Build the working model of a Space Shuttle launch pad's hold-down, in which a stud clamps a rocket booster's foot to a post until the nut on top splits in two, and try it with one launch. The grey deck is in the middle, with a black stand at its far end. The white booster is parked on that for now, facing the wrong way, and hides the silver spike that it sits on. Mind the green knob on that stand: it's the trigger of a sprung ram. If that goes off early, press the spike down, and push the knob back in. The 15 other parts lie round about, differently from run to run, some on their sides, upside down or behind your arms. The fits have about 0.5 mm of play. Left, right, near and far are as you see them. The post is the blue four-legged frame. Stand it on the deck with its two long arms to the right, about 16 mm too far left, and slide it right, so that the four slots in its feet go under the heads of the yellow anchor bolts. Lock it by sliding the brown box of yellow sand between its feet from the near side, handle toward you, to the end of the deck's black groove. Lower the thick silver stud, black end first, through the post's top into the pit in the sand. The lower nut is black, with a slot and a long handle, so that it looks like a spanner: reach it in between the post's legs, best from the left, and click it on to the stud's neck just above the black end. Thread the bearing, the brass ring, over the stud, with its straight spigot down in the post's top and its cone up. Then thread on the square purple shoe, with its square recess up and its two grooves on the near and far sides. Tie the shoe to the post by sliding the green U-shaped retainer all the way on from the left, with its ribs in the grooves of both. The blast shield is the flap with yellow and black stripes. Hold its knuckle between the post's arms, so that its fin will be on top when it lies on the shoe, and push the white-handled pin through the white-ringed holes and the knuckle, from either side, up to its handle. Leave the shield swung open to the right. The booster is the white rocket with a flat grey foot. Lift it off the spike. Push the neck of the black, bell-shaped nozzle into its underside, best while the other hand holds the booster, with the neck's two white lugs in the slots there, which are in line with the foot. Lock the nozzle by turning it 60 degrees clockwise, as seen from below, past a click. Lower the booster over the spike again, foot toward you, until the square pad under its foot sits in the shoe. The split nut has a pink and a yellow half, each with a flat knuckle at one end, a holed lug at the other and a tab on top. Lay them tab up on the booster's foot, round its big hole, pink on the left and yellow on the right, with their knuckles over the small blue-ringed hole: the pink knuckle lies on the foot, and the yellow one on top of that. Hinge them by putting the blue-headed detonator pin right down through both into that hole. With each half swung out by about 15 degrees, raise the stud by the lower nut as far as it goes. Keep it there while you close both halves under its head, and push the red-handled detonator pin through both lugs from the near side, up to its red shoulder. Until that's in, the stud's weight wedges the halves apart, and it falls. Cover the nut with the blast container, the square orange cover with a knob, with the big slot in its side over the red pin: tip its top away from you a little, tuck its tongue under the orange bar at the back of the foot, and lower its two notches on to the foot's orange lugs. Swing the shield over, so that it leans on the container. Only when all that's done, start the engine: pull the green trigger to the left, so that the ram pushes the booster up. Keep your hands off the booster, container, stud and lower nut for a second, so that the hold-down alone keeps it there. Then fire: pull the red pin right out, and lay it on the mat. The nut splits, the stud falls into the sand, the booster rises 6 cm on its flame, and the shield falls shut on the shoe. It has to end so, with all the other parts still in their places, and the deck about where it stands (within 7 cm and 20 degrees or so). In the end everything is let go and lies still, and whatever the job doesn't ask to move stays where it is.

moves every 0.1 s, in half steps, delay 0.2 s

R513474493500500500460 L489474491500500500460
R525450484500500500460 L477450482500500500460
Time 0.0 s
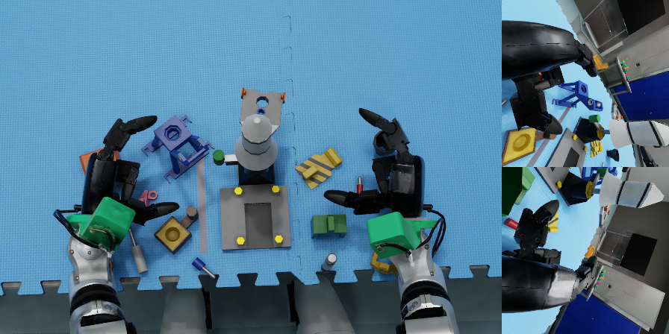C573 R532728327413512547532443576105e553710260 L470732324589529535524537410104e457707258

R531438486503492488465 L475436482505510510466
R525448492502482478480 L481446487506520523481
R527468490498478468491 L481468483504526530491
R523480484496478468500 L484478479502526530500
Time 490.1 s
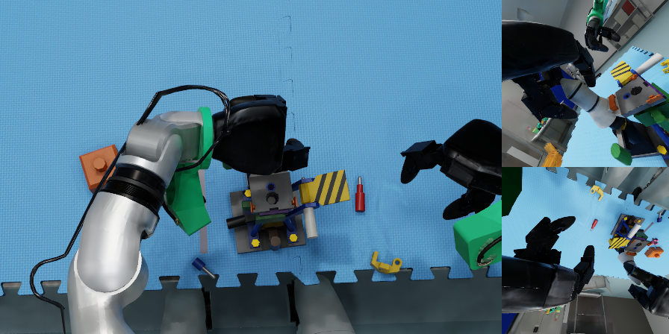C573 R554712307467593482422484561055e585679256 L505714328522578558408498538054e463675277

L472508446499492490491
L473522456499490488500
L479520464501492488500
L466524473503488490500
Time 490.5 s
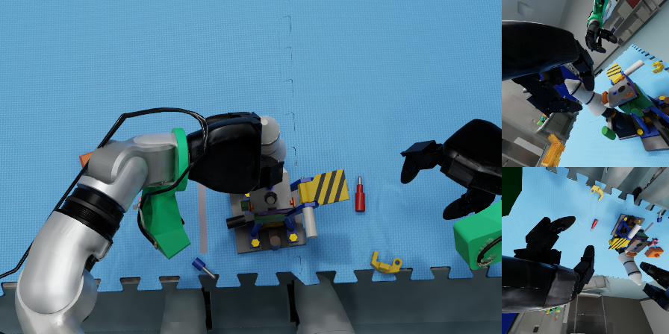C573 R554712307467593482422484561055e585679256 L497714321519579558406499533031e450677272

L460532475503488490500
L455532479505488492500
L449534482504488494500
L453532484504488494500
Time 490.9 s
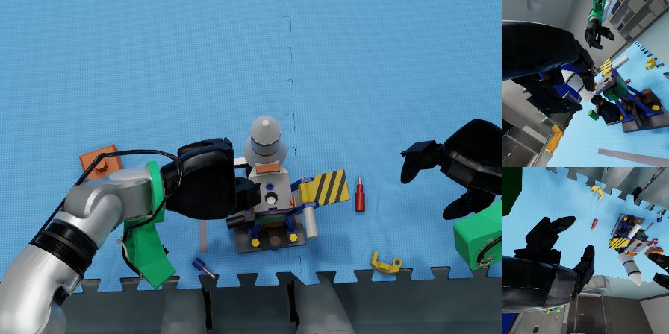C573 R554712307467593482422484561055e585679256 L490721315518579559403503525031e442682264

L449534484504488496500
L445536484506490498500
L445536486504490500500
L443536486504490500500
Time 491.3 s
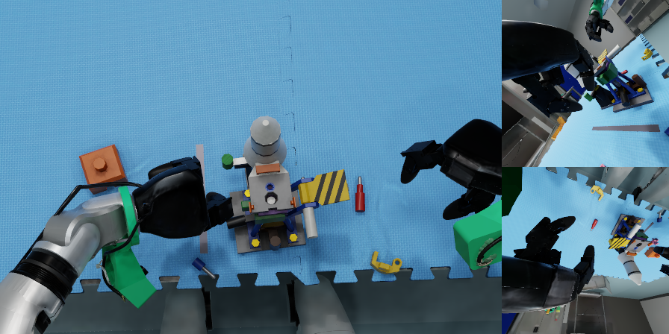C573 R554712307467593482422484561055e585679256 L480729312514578561402505517031e437685258

L437540485502490502500
L439540487502490504500
L446534492502494504500
L452528496502494504500
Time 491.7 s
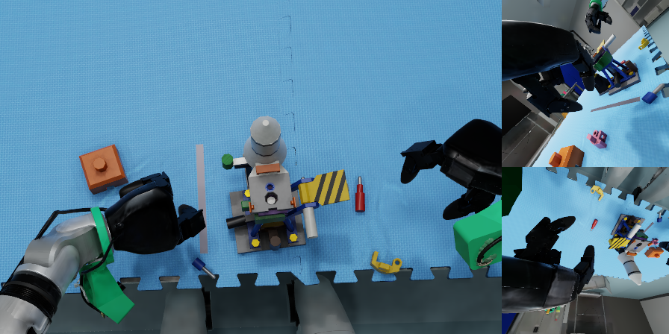C573 R554712307467593482422484561055e585679256 L470736309510577563401504511031e435687254

L460524497
L468522498498496502500
L478516496
L484516499
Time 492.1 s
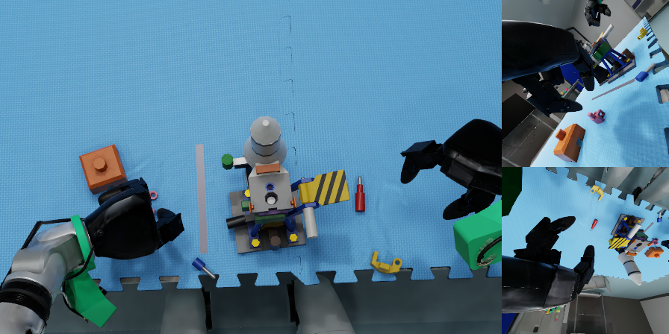C573 R554712307467593482422484561055e585679256 L463740309506576565400502508031e435688253

L492514503
L492516505
L491514507
L492514505498500502500
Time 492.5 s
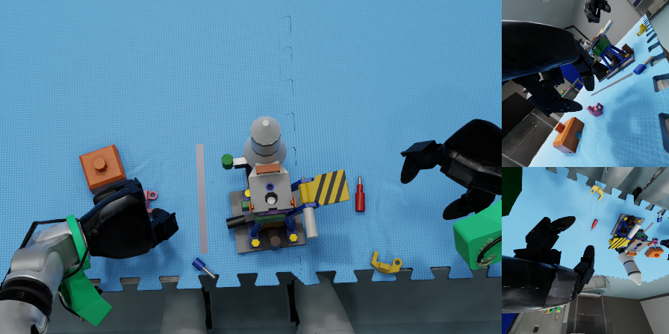C573 R554712307467593482422484561055e585679256 L461743310506576564400502507031e437690254

L492514505
L492510501
L492506499
L494504496
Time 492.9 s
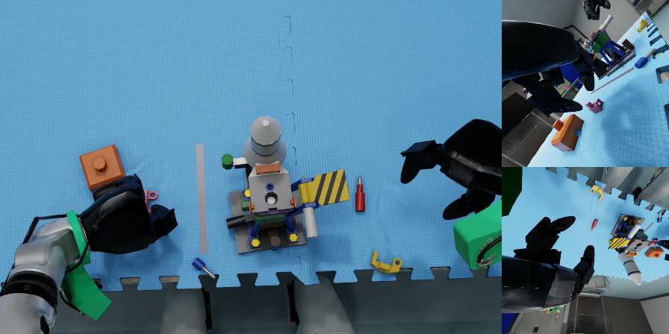C573 R554712307467593482422484561055e585679256 L460745312505576565400501507031e439691256

L498502496
L498502496
L498502496
L498502496
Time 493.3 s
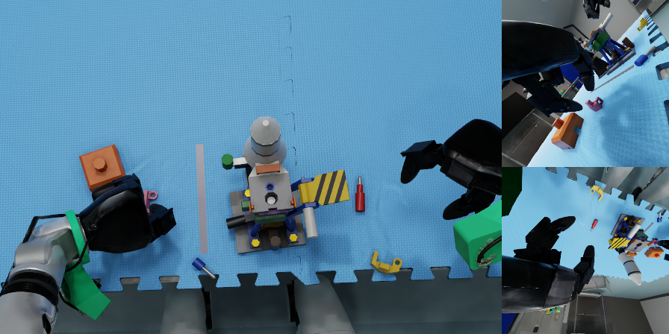C573 R554712307467593482422484561055e585679256 L460745312505576564400501507031e439692256

L498502496
L498502496
L498502496
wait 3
L500510504
L501516510
L499520512500500498500
L495516512
L495514512
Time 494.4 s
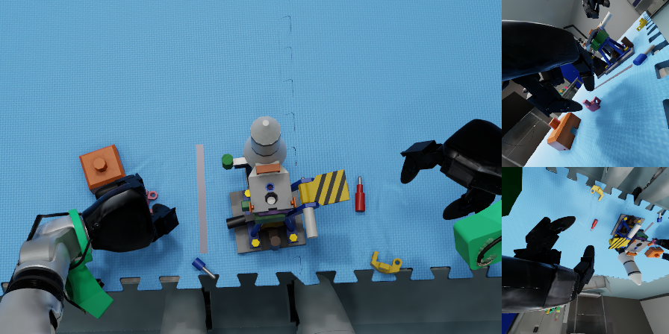C573 R554712307467593482422484561055e585679256 L461747313506577564400502507031e441693258

L495512512
L493512512
L493510510
L490506505
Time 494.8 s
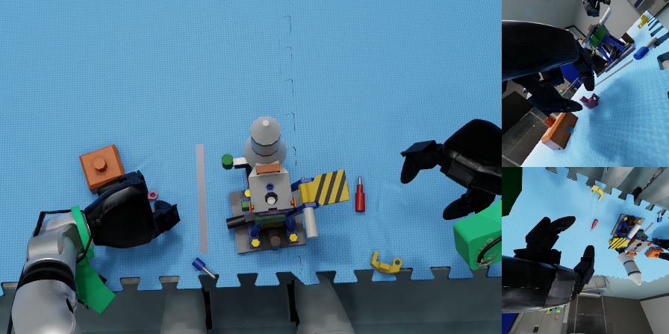C573 R554712307467593482422484561055e585679256 L461750314507577564400504507031e446695261

L494502502
L496500502
Le510500507
hold
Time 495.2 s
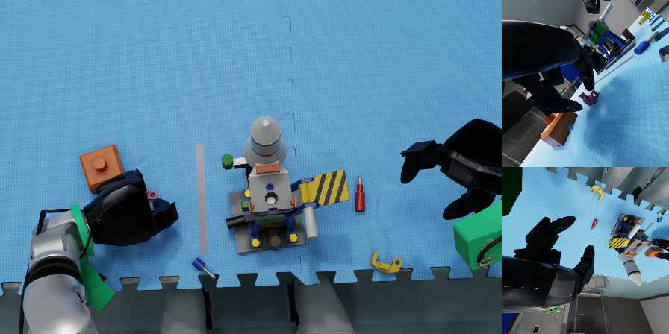C573 R554712307467593482422484561055e585679256 L460751315507577564400503506031e449696263

hold
hold
L500498504
hold
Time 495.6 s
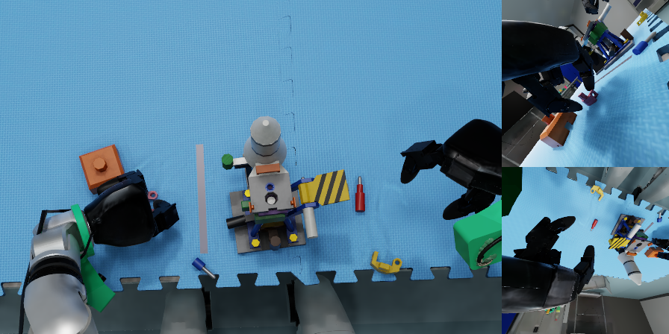C573 R554712307467593482422484561055e585679256 L460751315506577564400503507031e449696263

L500500502500502500472
L500500500500502500472
L494500500500500502483
L496502498
